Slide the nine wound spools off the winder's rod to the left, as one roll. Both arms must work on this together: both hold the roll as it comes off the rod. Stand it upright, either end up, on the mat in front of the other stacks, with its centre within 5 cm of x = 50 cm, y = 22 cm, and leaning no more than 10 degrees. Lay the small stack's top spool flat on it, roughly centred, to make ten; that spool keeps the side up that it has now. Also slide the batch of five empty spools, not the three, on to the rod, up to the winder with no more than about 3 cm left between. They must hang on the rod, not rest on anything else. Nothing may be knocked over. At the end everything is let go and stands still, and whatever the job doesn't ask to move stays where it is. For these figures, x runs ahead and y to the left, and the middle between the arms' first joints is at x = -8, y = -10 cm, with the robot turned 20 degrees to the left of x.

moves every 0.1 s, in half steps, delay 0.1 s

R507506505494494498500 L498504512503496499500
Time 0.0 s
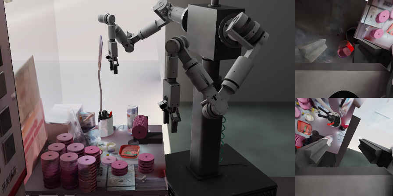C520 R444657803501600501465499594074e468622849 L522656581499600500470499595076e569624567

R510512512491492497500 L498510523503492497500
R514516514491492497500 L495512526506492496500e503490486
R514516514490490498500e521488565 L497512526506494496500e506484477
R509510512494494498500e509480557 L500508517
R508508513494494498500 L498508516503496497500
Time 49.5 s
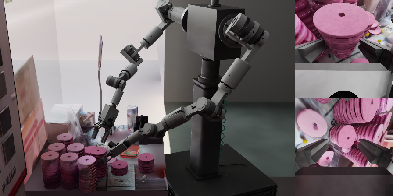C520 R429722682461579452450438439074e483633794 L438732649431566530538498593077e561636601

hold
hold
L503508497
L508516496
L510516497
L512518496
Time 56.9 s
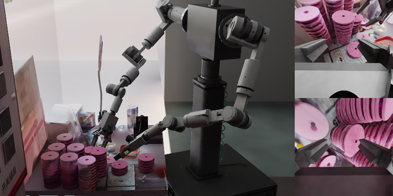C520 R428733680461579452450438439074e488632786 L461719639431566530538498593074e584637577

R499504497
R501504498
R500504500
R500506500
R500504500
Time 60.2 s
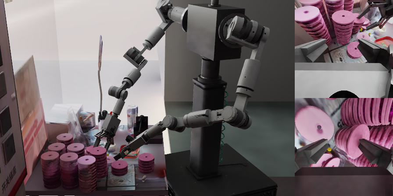C520 R431737680461578451451438439074e490634787 L461719639431566530538498593074e584637577

R504500508
R504502506
R502502505
R501490503500500500493
R497480501500500500493
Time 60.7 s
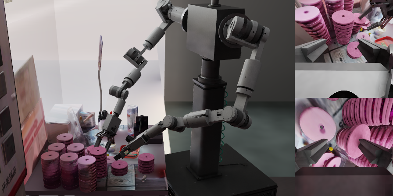C520 R432736682461578451451438439074e490636790 L461719639431566530538498593074e584637577

R497488501500500500495
hold
hold
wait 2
R493498491
R485496484
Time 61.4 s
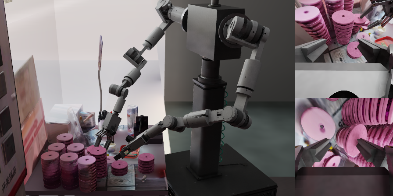C520 R432735683462578451451438439067e490636791 L461719639431566530538498593074e584637577

R485494477
R485496477
R488498481500500500495
R492496487500500500495
R496494492500500500485
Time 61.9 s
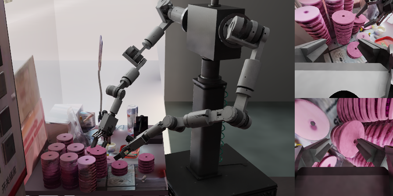C520 R427735679461579452450438439065e489632784 L461719639431566530538498593074e584637577

R498496495500500500489
R499492497498500499487
R503488503500500500494
R505486504500500500490
R501486504500500500493
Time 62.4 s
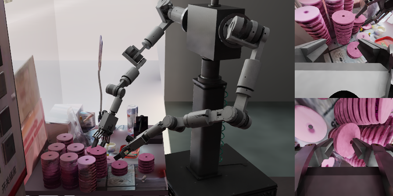C520 R428732677462578451450438439046e489631784 L461719639431566530538498593074e584637577

R501484503500500500490
R500482500500500500494
R498480499500500500490
R496480499500500500494
R493478495500500500491
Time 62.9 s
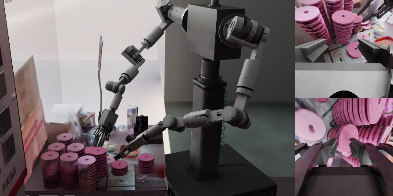C520 R428728678462578451450438439032e487632787 L461719639431566530538498593074e584637577

R492478493500500500495
R491478488500500500492
R490478486500500500495
R488478485500500500493
R486480484
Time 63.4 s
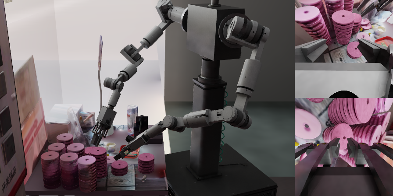C520 R425722676461579452450438439018e484630786 L461719639431566530538498593074e584637577

R486482484500500500495
R491484484
R493482491500500500494e505498493
R497478497499500502495e503504503
R501466498
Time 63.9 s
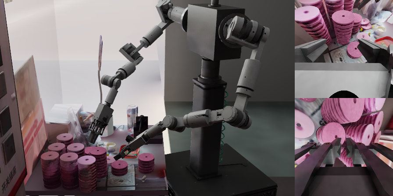C520 R422716672461578451450438439009e483628783 L461719639431566530538498593074e584637577

R500456500
R497476503
R497494501
hold
hold
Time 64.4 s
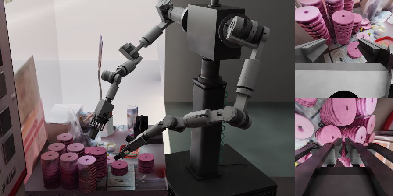C520 R423710672461578451451437439007e482628785 L461719639431566530538498593074e584637577

R507508505497502501540
R512518509497502501540
R512518509499500502540
R510514508497502503530
R514520509497502503518
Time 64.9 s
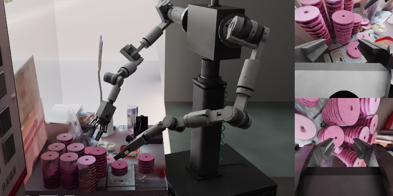C520 R425713673460577450451436441052e484631788 L461719639431566530538498593074e584637577

R512518509497500501508
R512516509497502503500
R514520509497502503500
R510518508
R508514507497502503500
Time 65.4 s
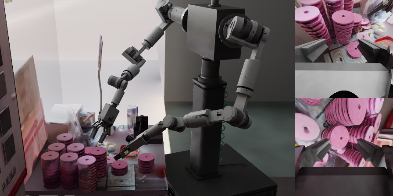C520 R428718676457575449451433444064e488635791 L461719639431566530538498593074e584637577

R511516506497504503500
R512516507497502503500
R509516503
R504518501
R502516501
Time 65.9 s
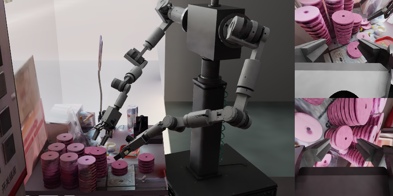C520 R430722678454572448452431446064e491637793 L461719639431566530538498593074e584637577

R502510501
R501510498
R499510497
R499512497
R499510497
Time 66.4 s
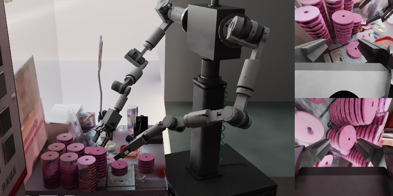C520 R429726678454572448452431446064e492637792 L461719639431566530538498593074e584637577

R499508496
R499506496
R499504497
R499504497
R499504497
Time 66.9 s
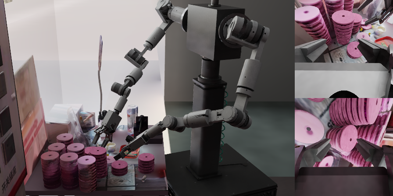C520 R429728678454572448452431446064e492637790 L461719639431566530538498593074e584637577

R501504498
R501504498
R499504497
R499504497
R499504497
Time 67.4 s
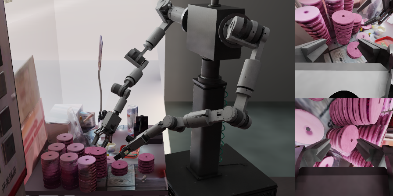C520 R429729677454572448452431446064e492636789 L461719639431566530538498593074e584637577

R499504497
R499504497
R501504498
R501504498
R499504497
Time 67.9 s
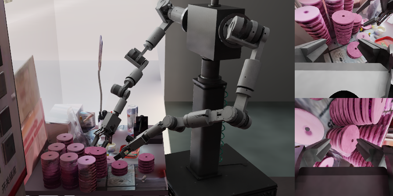C520 R429730677454572448452431446064e492636788 L461719639431566530538498593074e584637577

R499502497
hold
hold
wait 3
R498502499
R499504497
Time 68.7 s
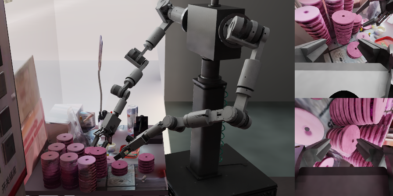C520 R428731677454572448452431446064e493635787 L461719639431566530538498593074e584637577

R500506500
R500506500
R498504499
R499504497
R499504497
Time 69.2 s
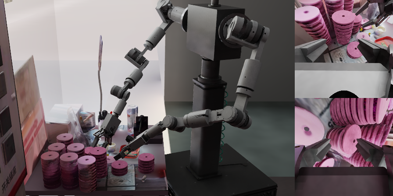C520 R428732676454572448452431446064e493635786 L461719639431566530538498593074e584637577

R500504500
R500504500
R500504500
R500504500
R499504497
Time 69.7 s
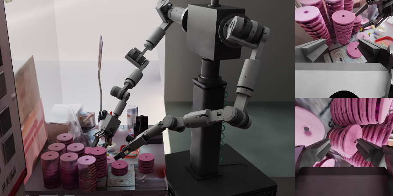C520 R428733676454572448452431446064e493634784 L461719639431566530538498593074e584637577

R498504499
R498504499
R499506497
R500504500
R501502498
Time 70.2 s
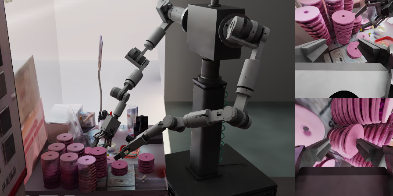C520 R428735676454572448452431446064e494634783 L461719639431566530538498593074e584637577

R500504500
R499506502
R500504500
R500504500
R501504498
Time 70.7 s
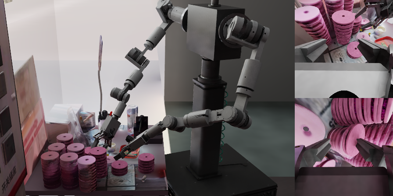C520 R428735676454572448452431446064e494634782 L461719639431566530538498593074e584637577

R498504499
R500500500
R500500500
hold
hold
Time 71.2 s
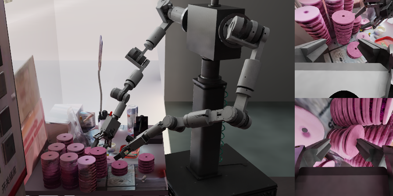C520 R428735675454572448452431447064e494633781 L461719639431566530538498593074e584637577

R500504500
R500506500499500502500
R500504506
R500502513
R499502515
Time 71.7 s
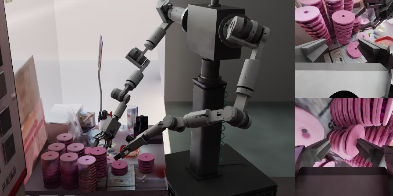C520 R428736675454571447453430447065e495633781 L461719639431566530538498593074e584637577

R502502513
R504502512
R504502512
R503502510
R504502508
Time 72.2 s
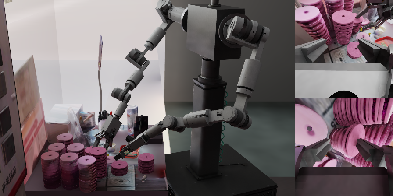C520 R429736678454571447453430447065e494636786 L461719639431566530538498593074e584637577

R504502508
R504502508
R504500508
R502500507
R502502505
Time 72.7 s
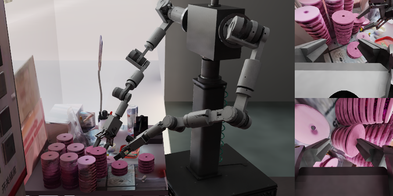C520 R430736679454571447453430447065e494637789 L461719639431566530538498593074e584637577

R503502503
R502502505
R502502505
R502502505
R504502506
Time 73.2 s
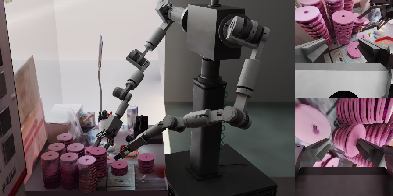C520 R430736680454571447453430447065e495638791 L461719639431566530538498593074e584637577

R504502506
R502502505
R503500503
R502500505
R501502504
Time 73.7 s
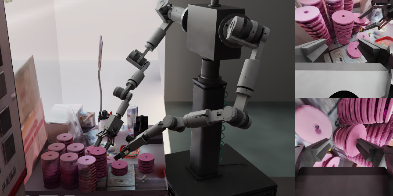C520 R431735681454571447453430447065e495639792 L461719639431566530538498593074e584637577

hold
hold
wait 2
R499496497497502503500
R495494496492502505500
R498490495491498507492
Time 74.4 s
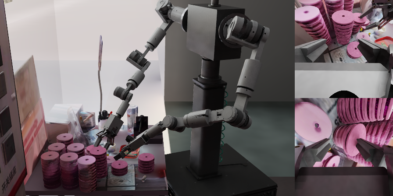C520 R430735682452570446453428449065e496640793 L461719639431566530538498593074e584637577

R497486497493498508492
R497488497493500508486
R497492497491500507492
R499492496491500507487
R499492496492500510492
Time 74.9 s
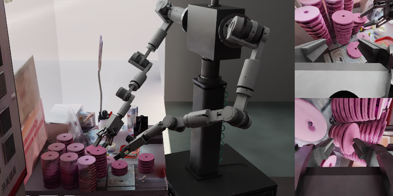C520 R429733682447562441458421455048e499642796 L461719639431566530538498593074e584637577

R499496496493498508489
R501500498494498506494
R499500497497500503487
R501500496499500502491
R501500496500500500494
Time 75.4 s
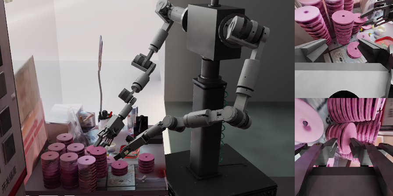C520 R428732681444555438463417459031e504644795 L461719639431566530538498593074e584637577

hold
hold
hold
R500500500500500500507
R500494500500500500490
R499488502
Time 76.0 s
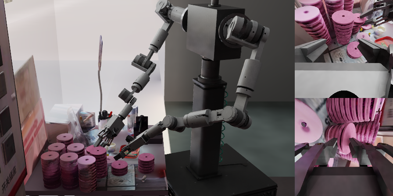C520 R429731680445555438463417459029e504643795 L461719639431566530538498593074e584637577

R502486501498500499489
R500488500500500500492
R498486499500500500488
R497482497500500500489
R495480496500500500487
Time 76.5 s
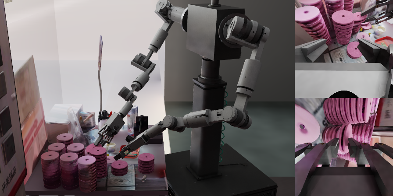C520 R429727680445555437463417460022e503644797 L461719639431566530538498593074e584637577

R496480494500500500488
R492480493500500500490
R492482493500500500491
R493482491500500500490
R491484490500500500491
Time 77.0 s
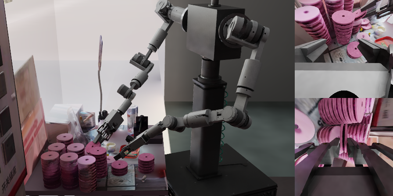C520 R427722678445555438463417459016e501644799 L461719639431566530538498593074e584637577

R494478494500500500493
R499472497500500500493
R499464502500500500493
R501454498
R500474500
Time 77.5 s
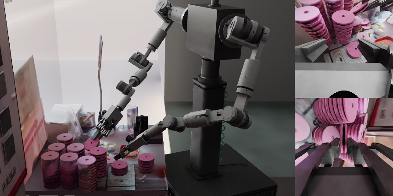C520 R427715678445556438463417459015e499643801 L461719639431566530538498593074e584637577

R500494500
hold
hold
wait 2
R501492498499498502490 L511500500500504500500
R503482499 L524498498500510500500
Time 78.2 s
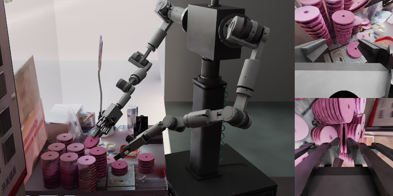C520 R427713678445555438463417459015e498643802 L462719639431566530538498592074e585636576

R504478499498496499490 L529498496500510500500
R503480499 L527498497500510500500
R500480500497498501490 L529500498500512500500
R503482499 L525498496499510502500
R503484499499496502490 L527498497499510502500
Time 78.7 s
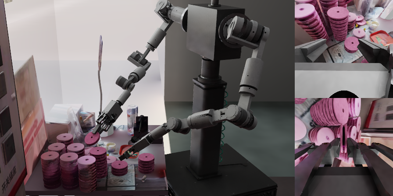C520 R427707677446554435465416459015e496643805 L469719638434566536547498588074e586632569

R503484497 L527498497500510500500
R501482498497498501490 L527498497498510499500
R503482497497496501490 L527498497498510499500
R503484497 L527496497500510500500
R501484496497498501490 L525498496500510500500
